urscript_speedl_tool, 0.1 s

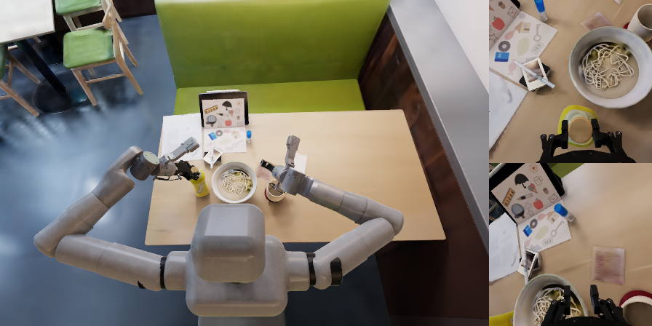R 91 1043 537, -27 72 64, 87 46 -16, 27. L -212 1016 492, 47 82 33, 59 0 -81, 31. Camera 1238, 0 89 46, 100 0 0

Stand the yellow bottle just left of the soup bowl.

speedl(in_tool([0.000, 0.000, 0.000, 0.00, 0.00, 0.00]), a=5) # right
rq_move(154) # right
speedl(in_tool([0.003, -0.001, -0.002, 0.00, 0.00, 0.00]), a=5) # left
rq_move(38) # left
